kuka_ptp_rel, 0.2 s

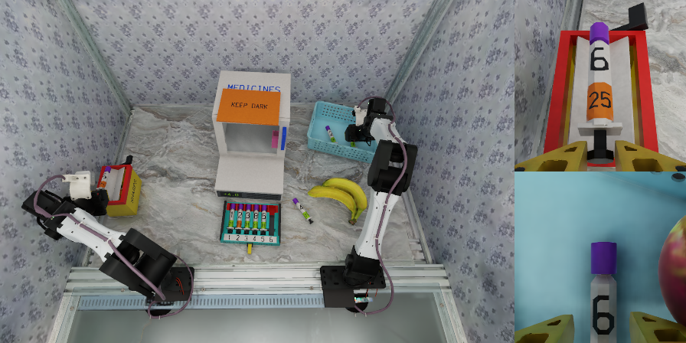R joints -13 134 106 -36 -10 -14, 547 -400 44, 46 6 -88, 7 -100 -3, 29. L joints 60 64 47 -40 41 45, 221 489 188, 76 7 -64, 9 -100 0, 13. Camera -161 -1 978, 50 0 -86, -1 -100 0

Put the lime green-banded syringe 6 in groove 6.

R: PTP_REL {A1 0.08, A2 -0.01, A3 -0.45, A4 0.32, A5 0.23, A6 -0.10}
R: GRIP(30.3)
L: GRIP(0.0)
